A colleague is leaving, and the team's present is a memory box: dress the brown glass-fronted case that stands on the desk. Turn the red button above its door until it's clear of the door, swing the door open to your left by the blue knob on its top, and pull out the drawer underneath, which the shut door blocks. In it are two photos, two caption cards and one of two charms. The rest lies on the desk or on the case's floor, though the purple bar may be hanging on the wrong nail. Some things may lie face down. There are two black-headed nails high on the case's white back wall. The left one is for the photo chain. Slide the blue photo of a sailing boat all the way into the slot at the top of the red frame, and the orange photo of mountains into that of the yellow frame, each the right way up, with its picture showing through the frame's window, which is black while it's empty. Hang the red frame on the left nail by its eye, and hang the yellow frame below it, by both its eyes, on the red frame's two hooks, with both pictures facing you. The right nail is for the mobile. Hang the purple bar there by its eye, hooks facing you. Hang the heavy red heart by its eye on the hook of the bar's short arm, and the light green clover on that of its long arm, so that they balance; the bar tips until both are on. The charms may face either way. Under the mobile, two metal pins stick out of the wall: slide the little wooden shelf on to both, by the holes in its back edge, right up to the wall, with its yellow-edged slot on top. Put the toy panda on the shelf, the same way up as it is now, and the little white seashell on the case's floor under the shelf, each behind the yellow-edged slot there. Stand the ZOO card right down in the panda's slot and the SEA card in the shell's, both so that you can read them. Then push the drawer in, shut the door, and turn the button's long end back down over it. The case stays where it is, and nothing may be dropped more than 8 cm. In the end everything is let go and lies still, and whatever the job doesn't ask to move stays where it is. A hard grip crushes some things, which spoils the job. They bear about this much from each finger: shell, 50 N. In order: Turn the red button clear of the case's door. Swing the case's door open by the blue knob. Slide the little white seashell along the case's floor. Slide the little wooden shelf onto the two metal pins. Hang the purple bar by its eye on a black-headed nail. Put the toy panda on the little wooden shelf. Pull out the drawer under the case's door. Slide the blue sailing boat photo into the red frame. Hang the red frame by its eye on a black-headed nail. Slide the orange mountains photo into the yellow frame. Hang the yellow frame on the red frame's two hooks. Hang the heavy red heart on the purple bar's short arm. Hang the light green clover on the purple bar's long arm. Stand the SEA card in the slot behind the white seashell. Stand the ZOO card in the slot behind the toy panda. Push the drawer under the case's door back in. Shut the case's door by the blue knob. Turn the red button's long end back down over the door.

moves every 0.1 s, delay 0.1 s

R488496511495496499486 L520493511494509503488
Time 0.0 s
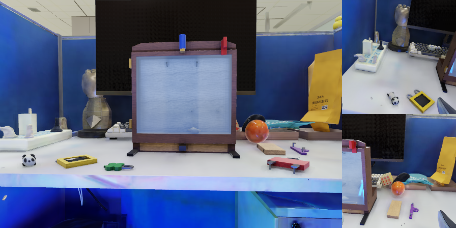C502 R569475320502485599600494497088 L423480320497505600598483504088

R476492522491492498486 L539485522487518506488
R469485529492492499477 L549476528487521508483
R468482532493493500483 L550475529489521508488
R469482537495496501476 L549478531491519507484
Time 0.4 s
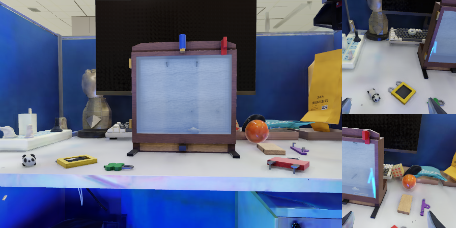C502 R559474331492501600599490508060 L440474330520524595598490482066

R471483541496499501483 L548479532493517506489
R471484543499502502479 L547480533494515506485
R472483544501504503487 L546480533495514505489
R474483545503507505492 L546480534496512504487
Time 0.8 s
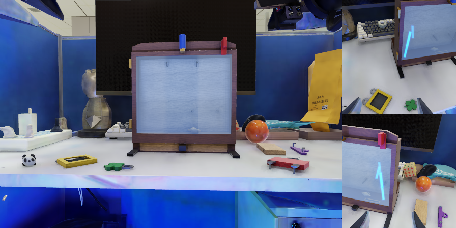C502 R546470348491507599599490510033 L458468344536536586593495464046

R475484546504509506500 L546482534497511504491
R477486546506513507500 L545483535498510504495
R478486546507516509500 L544484536499510503500
R490488533506511507500 L543484537500509503500
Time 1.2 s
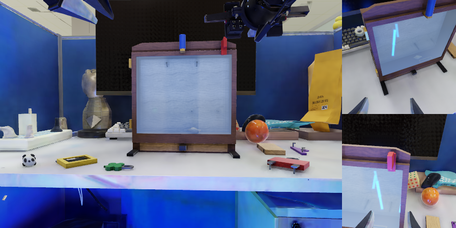C502 R536467367504503600600496496030 L476462358544542579588497452038

R501491521504506504500 L542484538500508503500
R504492513503503502500 L540483539501506502500
R503495510 L539483540502506501500
R502496506 L531493529501504501500
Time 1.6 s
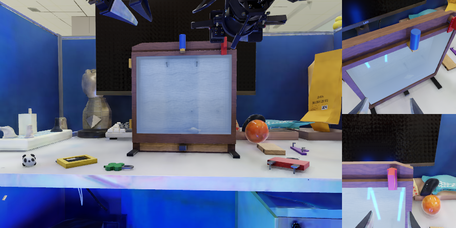C502 R536466374509501600600499491030 L493457375549543576584500446038

R500495504 L524502518
R500495502 L513502507
R500495501 L503497502
R500496501 L499493500
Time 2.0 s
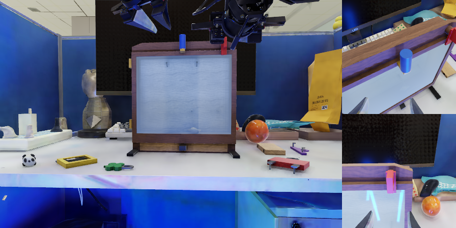C502 R536466375509501600600499491030 L499459380550545574583500444038

R499496500 L499493500
R499496500 L499493500
R500497500 L499493500
R501498500 L499495499
L499496499
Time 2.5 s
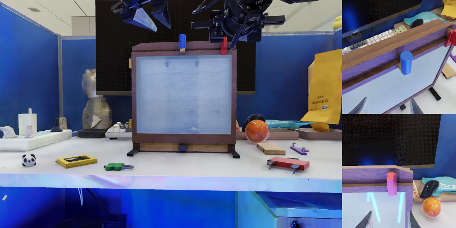C502 R536465375509500600600499491030 L499458380550544574583500444038

L499497499
L499498500
hold
hold
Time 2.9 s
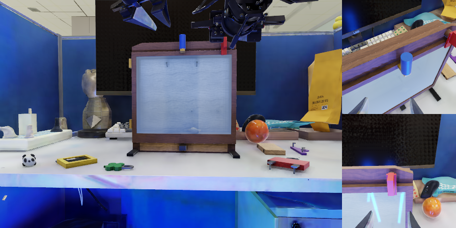C502 R536465375509500600600500491030 L499458380550544575583500444038

hold
R500499510
R501498521
R501500525
R500502524
R499503519
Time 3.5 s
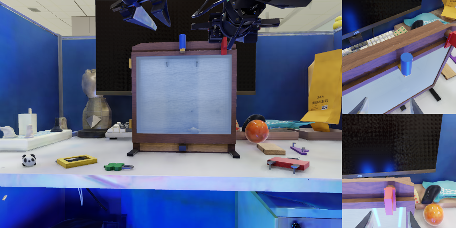C502 R537464383510499599599500490030 L499458380550543575583500444038

R499503515
R499503508
R499503503
R499503501
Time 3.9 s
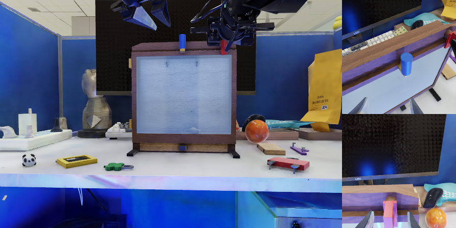C502 R537464387510499600600500490030 L499458380550543575583501444038

R499503501
R499503501499499500470
R500502500500499500470
R500501500500500500485
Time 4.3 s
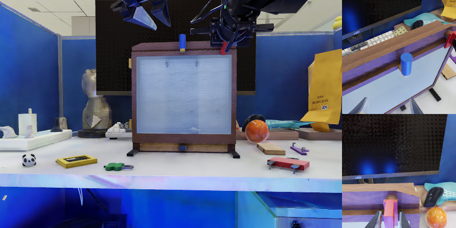C502 R537464387509500600600500491008 L499458380550543575583501444038

R500501500500500500493
R501501500500500500493
R501501500500500500493
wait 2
R500500500501500518493
R500500500503500536493
R500501499503499546493
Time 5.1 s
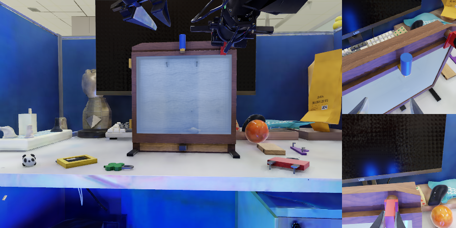C502 R537464387509500600598520491008 L499458380551543575583500444038

R500500499504499549493
R499500499504499550493
R500500499503499550493
R499500499503499550493
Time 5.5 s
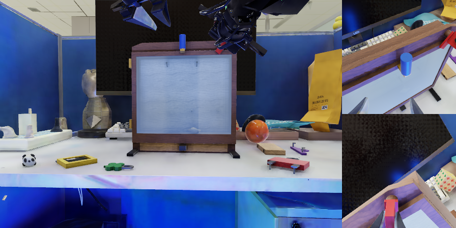C502 R537464387510499600568573494008 L499458380551543575583500444038

R498500499503499550493
R499499499504499549493
R499499499504499549493
R499499499502499532493
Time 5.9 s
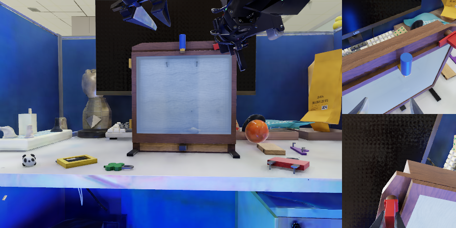C502 R537464387510500600512599499008 L499458380551543575583500444038

R498499499501499514493
R498498499500499504493
R499498499
R499499499
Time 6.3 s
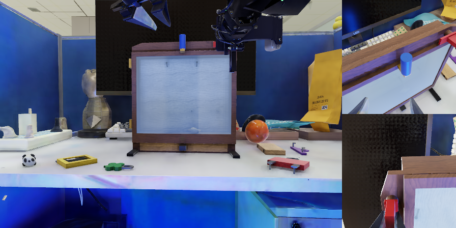C502 R537464387510500600499600500008 L499458380551543575583500444038

R499498499
hold
R499499499500500500521 L511504508
R499499499500500500521 L522508516
R499499500500500500515 L528514520
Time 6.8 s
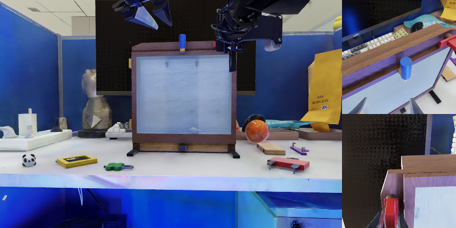C502 R536464387509500600499600500025 L503458383551542575582501443038

L528515521499499500500
R501499486 L520511519
R501499472 L514510516
R513500470 L506507509
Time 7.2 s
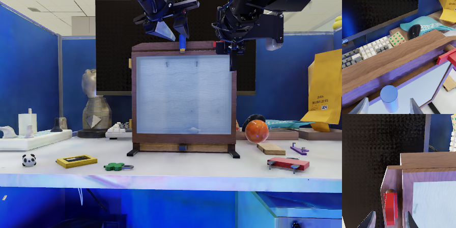C502 R536464382508501600499600499027 L511462390551542575582501443038

R526501475 L502505503
R530501479501501499500 L500503501
R524505484499499495500 L500503501
R520511488497498491500 L500503501
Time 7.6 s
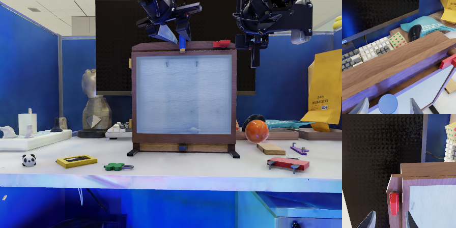C502 R546464372509500600501600500027 L512463390551542575582501443038

R513519493494497486506 L501502500499499500462
R508523496493497484506 L501502500500500500462
R506524498492497483506 L500501500500500500478
R506523498492497483500 L499501501500500500485
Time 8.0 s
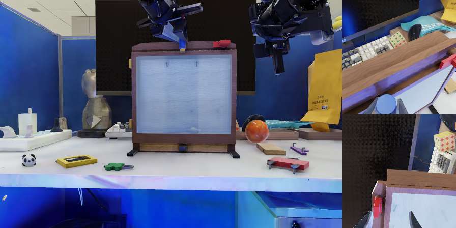C502 R550472370506507600518598492034 L512463390551543575583501444016

R505520498493497484505 L494501487500500500485
R505519499494498485500 L489502472500501500485
R505516499495498487500 L487503467
R505516499495498488500 L483502470
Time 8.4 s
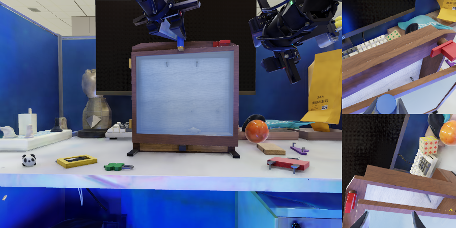C502 R552478369504514599535593486038 L509463382552542574582500442016

R505517499495498488500 L479503470
R505516499495498488500 L479503473
R505517499495498488507 L475503476
R505519499494498488507 L470503478499498501490
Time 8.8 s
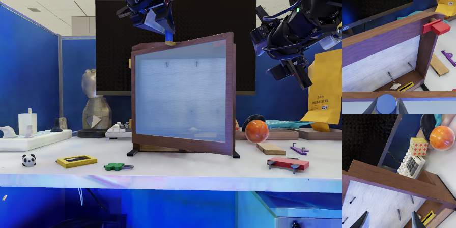C502 R553482369503519598547586482041 L501463372552542575582500443016

R505518499494498488500 L470503480499497501490
R505518499494498488500 L468503484499495501490
R505519499495498487500 L465503486499495501490
R505519499495498488500 L465503489499494501490
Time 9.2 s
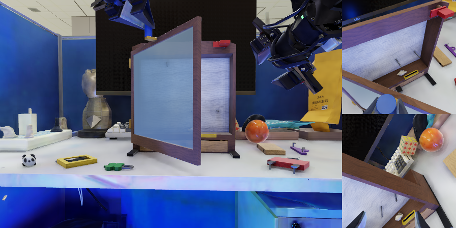C502 R555488368504525597559578478045 L490463365549542577584500446016

R504517499495498488506 L463503494499493501490
R503516500495498488506 L461503497499492501490
R503517500494498488500 L461503499499491501490
R499517501494498488500 L460503505499490501490
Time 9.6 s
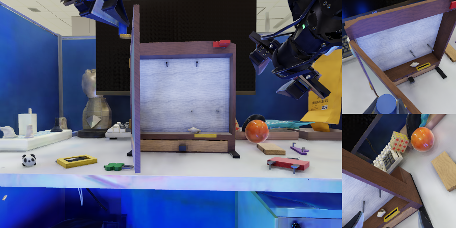C502 R556493368505530595570568476050 L477463363543542580588500453016

R496516503494498488500 L459503509499489501490
R495514504495499489500 L460503511499488501490
R492512506496499489500 L460503517500487501490
R489511508496499488500 L461502521500487500490
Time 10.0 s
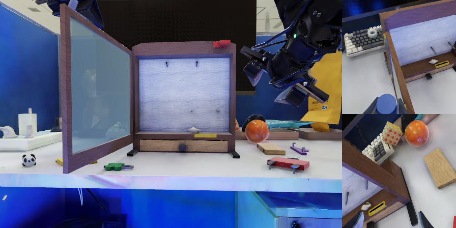C502 R553498369505535593578557474050 L463463365533543584593500463016

R489510508496499488500 L465502522500489500490
R486510509496500489500 L471502525500491500490
R483510511495500489500 L475502527500493500490
R483509510495500489500 L478502526500494500490
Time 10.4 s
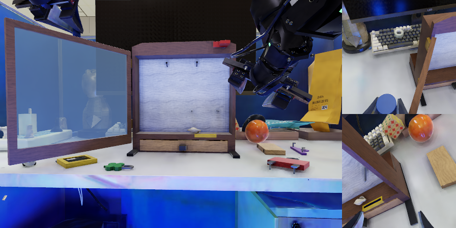C502 R546501373507539592585545474050 L450463375520542588598500478016

R482509510496500489500 L483502528500495500490
R480510512496500488500 L484502531499496500490
R481509511496500489500 L486502530499496500490
R481509511495500489500 L491502531
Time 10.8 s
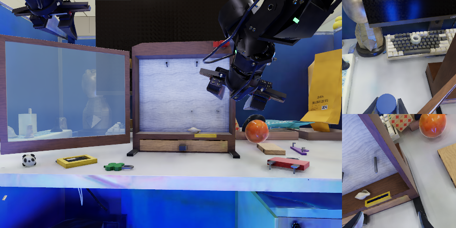C502 R537503378510543590591533474050 L443463387513542590599500485016

R479509512495500488500 L493502534499498500490
R481510510496500489500 L496502530
R479511511495500487500 L499502524
R476510514495500486500 L500502522
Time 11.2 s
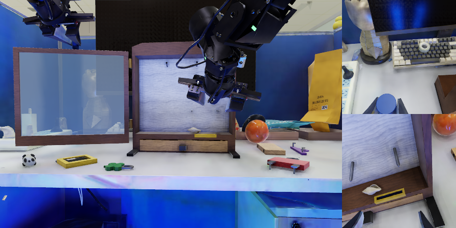C502 R527506383514546588595520475050 L441463399511542590599500488016

R483508510496499489500 L500502515
R488509508496500490500 L500502505
R488508510497501491500 L499503500
R488509509497501491500 L499503500
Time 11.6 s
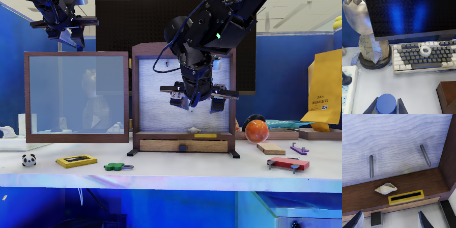C502 R519508388516549586597509476050 L441463403512542590599500487016

R491508506497500492500 L499502500
R499508507498501494500 L499502500
R504509507499502496500 L499503499
R506509507500502497500 L499502499
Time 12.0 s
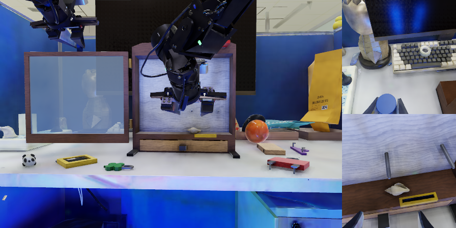C502 R516511390518550585597503478050 L441463403512542590599500487016

R506507507500502497500 L499502500
R504505508 L499502500
R504505508 L499502499
R504506507 L500502499
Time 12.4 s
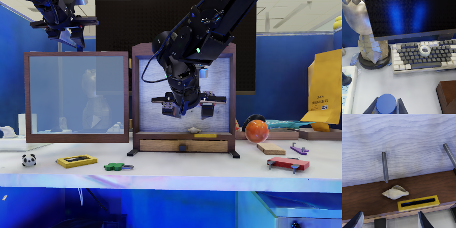C502 R517513392519550584597502477050 L441463403512542590599500486016

R503505505 L500502500
R502503503 L500502500
R502501502 L500502499
R502501502
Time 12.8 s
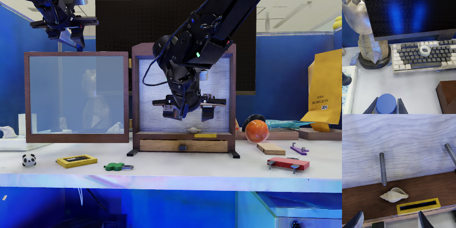C502 R517514393520550584597502476050 L441463403512542590599500486016

R502501502
R502501501
hold
hold
hold
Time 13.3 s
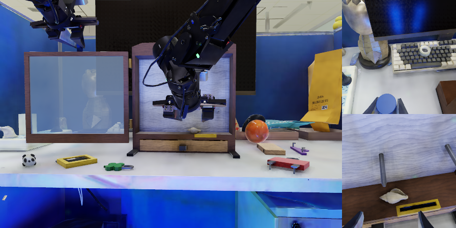C502 R517514394520550584597501476050 L441463403512542590599500486016

hold
hold
R502508508500499500500 L500502500500499500521
R504515515 L500501500500499500521
R503518517499498500500 L501499501501500500515
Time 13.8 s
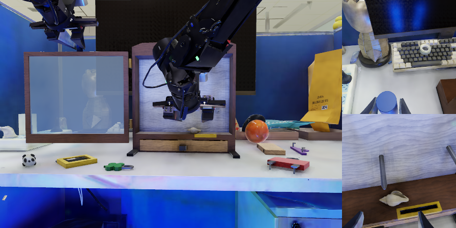C502 R518516396521549584597500476050 L441467402511546588599501488033

R501515516 L502488503505500499500
R499509512 L502483497505501499500
R497507507 L502483491503501500500
R497505505 L502484488
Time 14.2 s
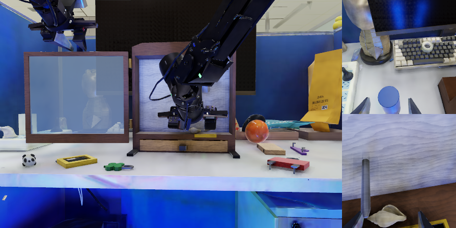C502 R520521401521550584597500476050 L440463401511543589599501488035

R497503503 L501491491
R497501501 L501495493
R497500500 L501495493
R497501500 L500493492
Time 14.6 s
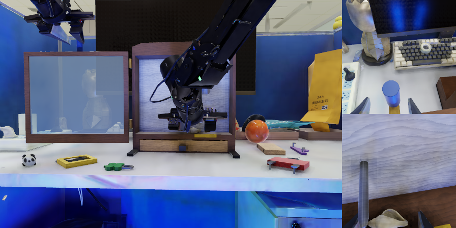C502 R520521402521550584597500476050 L440461398511544589599501487035

R497501500 L500492492
R497501500 L500493492
R498501500 L500494492
L501496495
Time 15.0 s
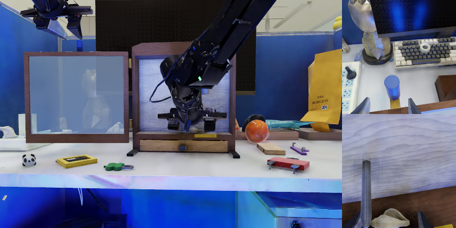C502 R520522402520550584597500477050 L440459396511543589599501487035

L501497497
L501498499
L501497499
L501497499
L501497499
L500497499
L500498500
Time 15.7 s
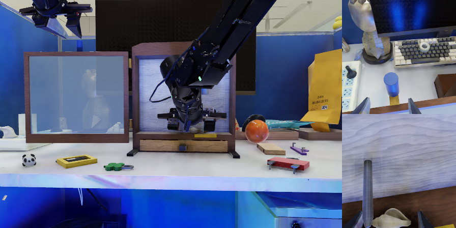C502 R520522402519550584597501477050 L440458395511543589599501487035

hold
hold
hold
R500500500500499500481
R500500500500499500481
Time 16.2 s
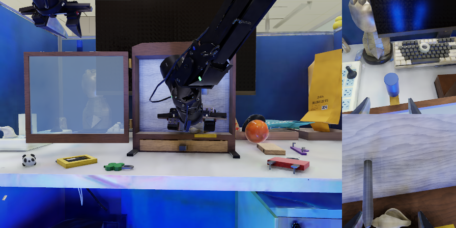C502 R519522402519550584597501478042 L440458395511543590599501487035

R500500499500500500489
R500500499500500500494
R500500499500500500494
R500500499500500500494
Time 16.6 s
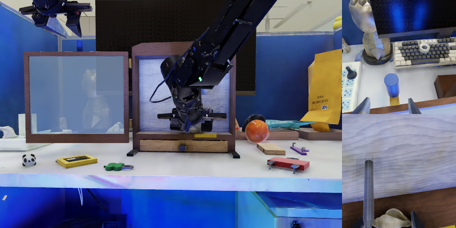C502 R519522402519550585598501478037 L440458395511543590599501487035

R500500499500500500504
hold
hold
hold
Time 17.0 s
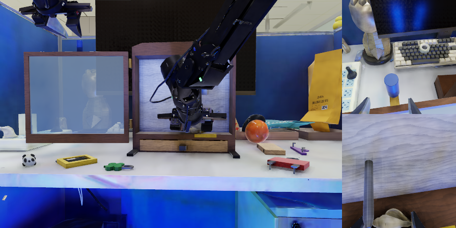C502 R519522402519550585598501478037 L440458395511543590599501487035

R505497500
R510493500
R513494502
R513494504
R510496504
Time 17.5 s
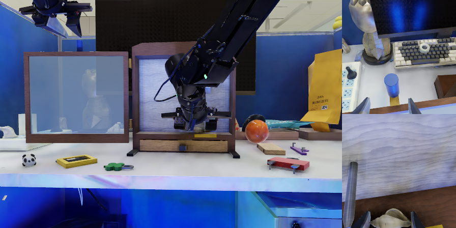C502 R524522402520551584597500477037 L440458395511543590599501487035

R508495504
R505494504
R504497504
R503500503
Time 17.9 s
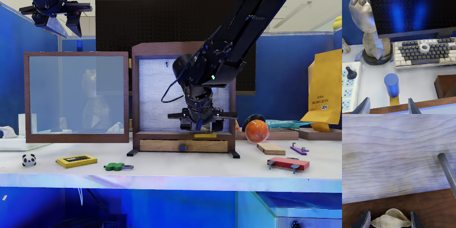C502 R527522402519551584597500478037 L440458395511543590599501487035

R502501503
R501500502
hold
hold
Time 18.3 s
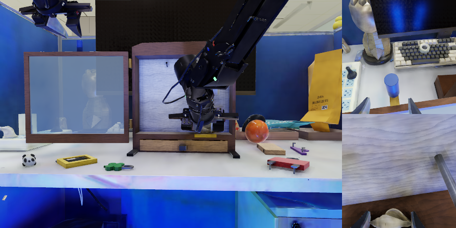C502 R527522402519550585597501478037 L440458395511543590599501487035

hold
hold
hold
hold
hold
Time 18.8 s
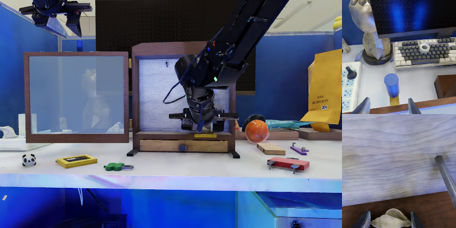C502 R527522402518550585598501478037 L440458395511543590599501487035

hold
R500500501500500500519
R500500501500500500519
R500500500500500500512
